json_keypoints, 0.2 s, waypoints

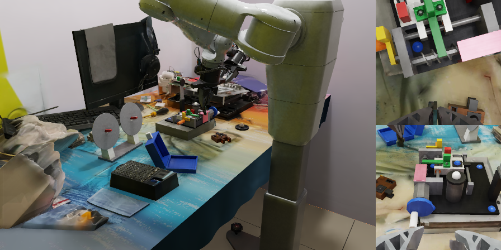R 385 -236 169, 4 83 -56, 100 -6 -1, 26. L 316 3 135, 21 -6 -98, -30 -96 0, 2. Camera -335 999 522, 55 -75 -36, -81 -59 -1
{"right": {"points": [379.8, -335.2, 235.7, 362.1, -234.7, 168.7, 408.0, -237.3, 168.4]}, "left": {"points": [290.9, 10.4, 252.6, 312.3, -7.2, 135.3, 318.8, 13.8, 135.4]}}

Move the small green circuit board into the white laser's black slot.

{"right": {"points": [379.9, -335.3, 235.8, 362.2, -234.8, 168.8, 408.2, -237.4, 168.5]}, "left": {"points": [345.4, 12.0, 267.1, 370.6, -3.0, 150.3, 373.8, 16.7, 150.2]}}
